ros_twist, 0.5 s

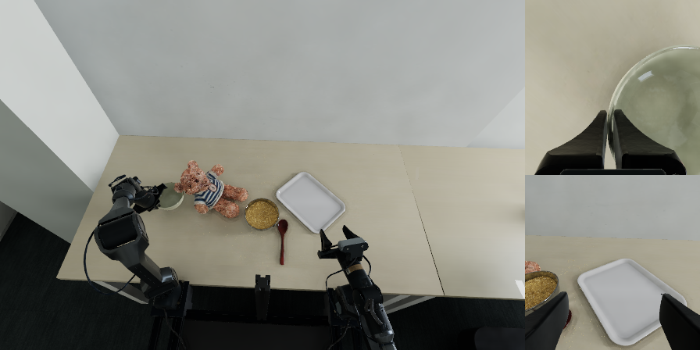R 181 -246 191, 93 27 -23, 25 -96 -11, 76. L 300 412 91, 25 -6 -97, 71 -66 22, 5. Camera -179 -21 1050, 56 2 -83, 5 -100 1

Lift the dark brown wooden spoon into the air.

right_twist: {linear: {x: 0.013, y: 0.043, z: -0.045}, angular: {x: -0.03, y: 0.50, z: 0.14}}
right_gripper: {position: 0.049}
left_twist: {linear: {x: -0.091, y: -0.019, z: 0.004}, angular: {x: 0.01, y: 0.01, z: -0.14}}
left_gripper: {position: 0.000}
